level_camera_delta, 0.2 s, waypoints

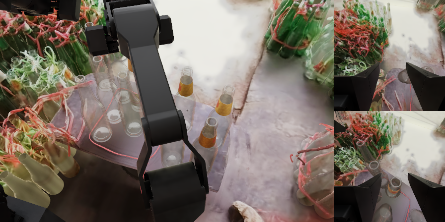R -92 416 513, -18 68 71, 97 0 24, 48. L -292 414 623, 16 73 66, 98 -1 -22, 48. Camera 696, 0 82 58, 100 0 0

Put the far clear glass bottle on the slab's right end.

R501514501500500500499 L498501501500501500500
